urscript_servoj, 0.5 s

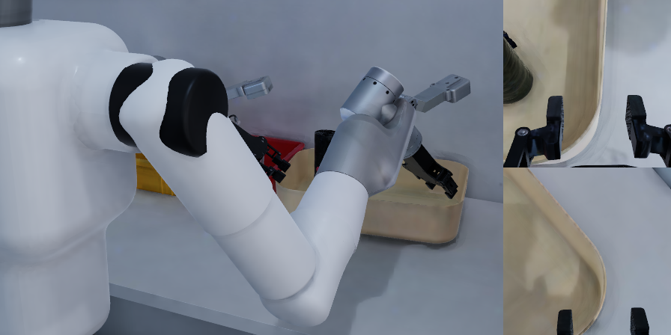R joints 30 15 0 -93 68 61 -70, 583 -369 131, 64 -31 -70, -48 -88 -5, 36. L joints -64 20 68 -68 -35 25 -41, 551 -80 120, 24 -79 -57, -97 -23 -9, 37. Camera -533 -595 588, 82 44 -36, 47 -88 0
servoj([0.5254, 0.2643, 0.0032, -1.6230, 1.1937, 1.0682, -1.2152]) # right
rq_move(124) # right
servoj([-1.1219, 0.3441, 1.1815, -1.1947, -0.6033, 0.4391, -0.7128]) # left
rq_move(122) # left

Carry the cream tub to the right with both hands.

servoj([0.5384, 0.3414, -0.0778, -1.4939, 1.1461, 0.9506, -1.0645]) # right
servoj([-1.1079, 0.2451, 1.2105, -1.0738, -0.5798, 0.3788, -0.6963]) # left
rq_move(126) # left
